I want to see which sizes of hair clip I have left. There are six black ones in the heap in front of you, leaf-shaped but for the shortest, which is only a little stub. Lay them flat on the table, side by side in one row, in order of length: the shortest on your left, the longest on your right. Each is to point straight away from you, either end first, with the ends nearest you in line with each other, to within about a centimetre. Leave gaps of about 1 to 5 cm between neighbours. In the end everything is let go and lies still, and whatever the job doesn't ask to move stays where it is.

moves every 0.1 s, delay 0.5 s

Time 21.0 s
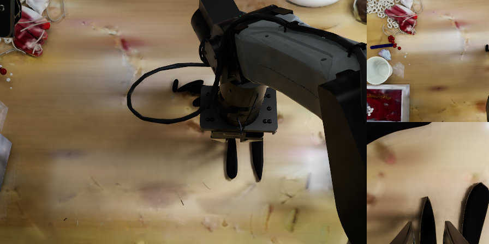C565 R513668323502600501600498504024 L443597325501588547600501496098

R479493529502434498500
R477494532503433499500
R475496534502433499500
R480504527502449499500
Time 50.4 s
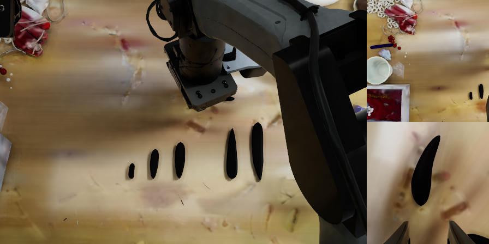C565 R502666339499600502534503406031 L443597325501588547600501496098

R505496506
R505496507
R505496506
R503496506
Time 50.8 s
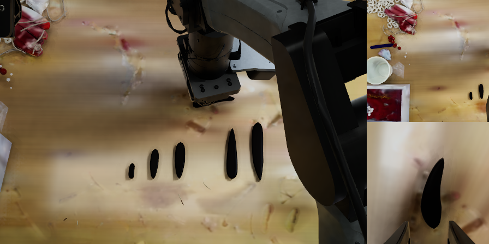C565 R503668341499600503527503404031 L443597325501588547600501496098

R501497504
R500498502
hold
hold
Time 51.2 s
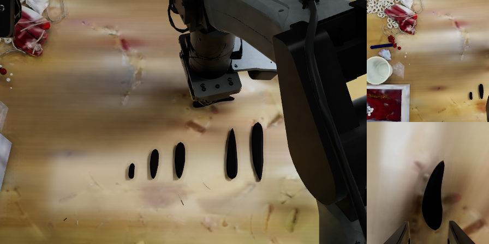C565 R504668342499600504525504403031 L443597325501588547600501496098

hold
R502505498499498499500
R503509496497497498500
R504513495496497498500
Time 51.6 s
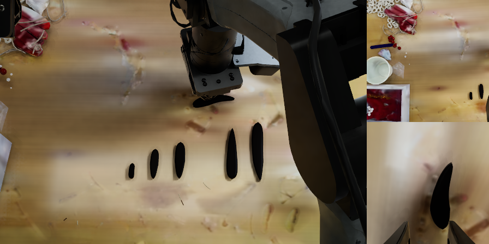C565 R504667343498600505525505403031 L443597325501588547600501496098

R504515495496497498500
R503514495496498498500
R503514495496498498500
R502510496497498498500
R502505497
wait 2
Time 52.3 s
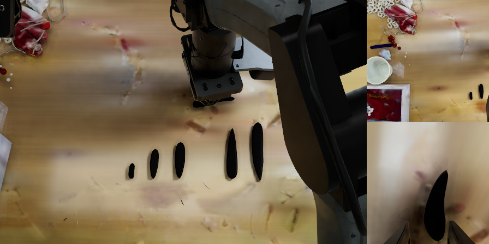C565 R504671342500600500526500403031 L443597325501588547600501496098

hold
R501500499500498500482
R501500499500498500482
R501500499500499500490
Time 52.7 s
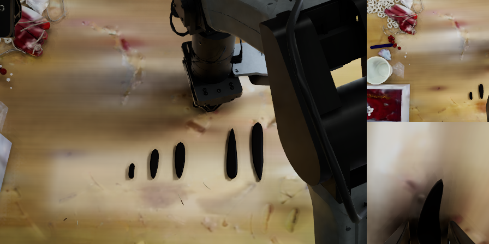C565 R505674341501600498526497403031 L443597325501588547600501496098

hold
hold
hold
R501500499500500500506
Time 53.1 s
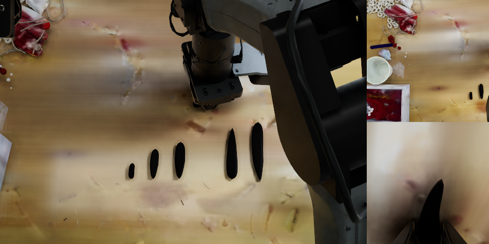C565 R505674341501600498527497404018 L443597325501588547600501496098

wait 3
R499488502504500501500
R497476506507500503500
R498462494506487502500
R499451483505475502500
R497463469503458500500
R494480462502446500500
R491495455500438498500
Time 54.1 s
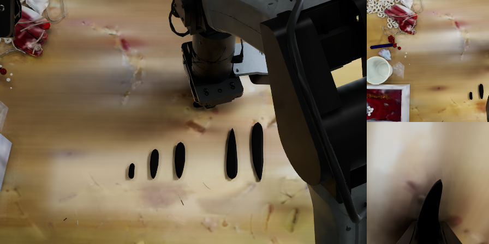C565 R505673341501600498528498404018 L443597325501588547600501496098

R491500455499434498500
R491505458500433499500
R491511461501433500500
R492518474501448500500
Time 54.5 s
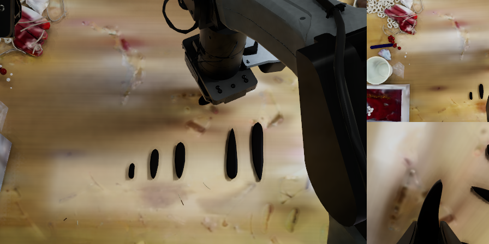C565 R506662333500600502555501416018 L443597325501588547600501496098

R494523486501464500500
R495519496502480500500
R496516496500488500500
R496511496499493499500
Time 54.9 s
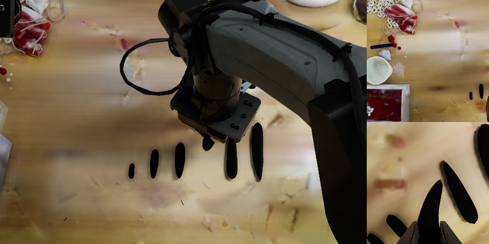C565 R505666318502600498594498466018 L443597325501588547600501496098

R496508496499495499500
R496505497500497500500
R495504497
R495504497
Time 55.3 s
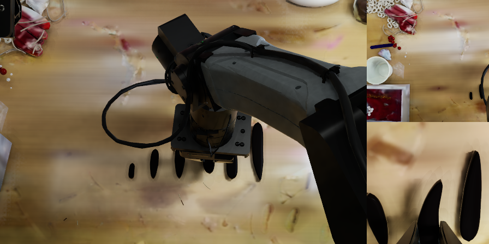C565 R504671315501600501600499493017 L443597325501588547600501496098

R495503498
R496503498
R498503498
R499502499
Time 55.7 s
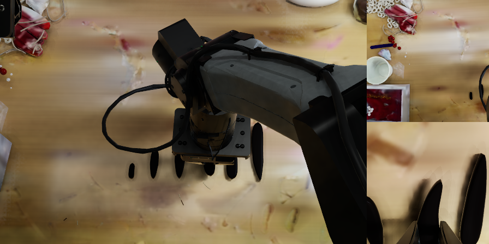C565 R505672314502600500600498495018 L443597325501588547600501496098

hold
hold
hold
R499500500500500500515
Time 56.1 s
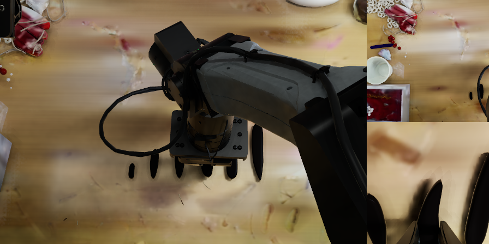C565 R503673314502600500600498497018 L443597325501588547600501496098

R500500500500500500515
R500500500500500500509
hold
hold
hold
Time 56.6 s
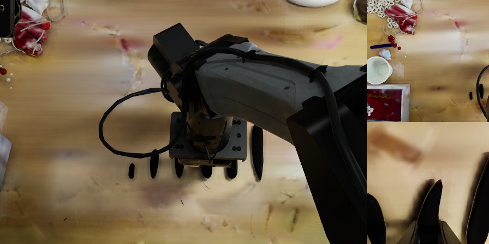C565 R503673314502600500600498497023 L443597325501588547600501496098

R497488504504500503500
R495477508508500505500
R496457504509500504500
R497439500509500503500
R493426500512499501500
R485418507516500502500
R485421507516501501500
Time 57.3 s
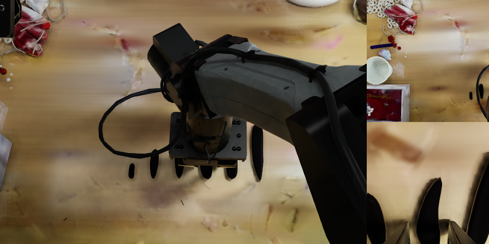C565 R503673314501600501600499497031 L443597325501588547600501496098

R487428507515503501500
R491444507511504501500
R494456506509504502500
R498471505507504502500
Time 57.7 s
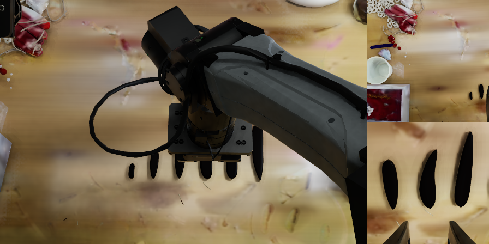C565 R502654311502600507600498501031 L443597325501588547600501496098

R499480504505503502500
R500484503504503502500
R500484503504502502500
R500485503504502502500
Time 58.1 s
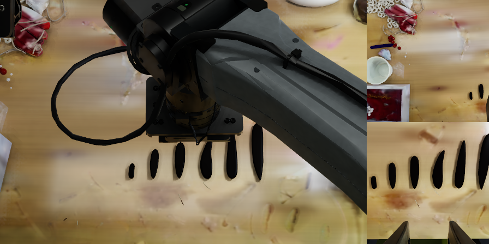C565 R498638312503599516600497501031 L443597325501588547600501496098

R500486503504502502500
R500488502504502502500
R500491501503501502500
R500494500
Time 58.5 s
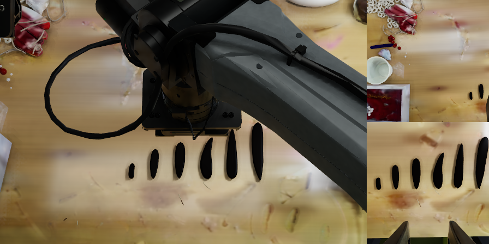C565 R498636312503599517600497500031 L443597325501588547600501496098

R500498500
hold
hold
hold
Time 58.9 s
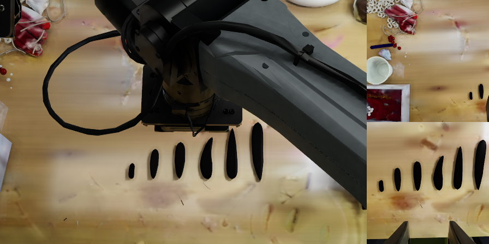C565 R498633313502598520600498499031 L443597325501588547600501496098

hold
hold
hold
hold
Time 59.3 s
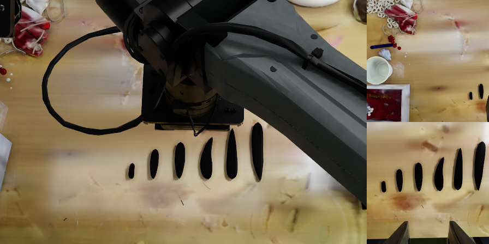C565 R498633313501598521600499498031 L443597325501588547600501496098

hold
hold
hold
hold
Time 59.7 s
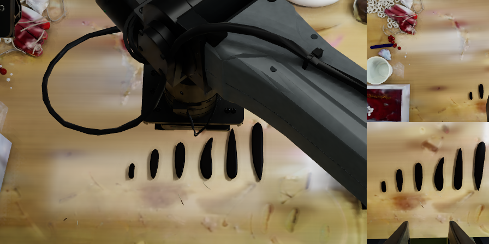C565 R498633313501598521600499498031 L443597325501588547600501496098

hold
hold
hold
hold
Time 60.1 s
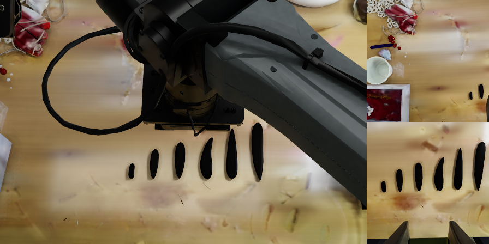C565 R498632313501598521600499498031 L443597325501588547600501496098

done
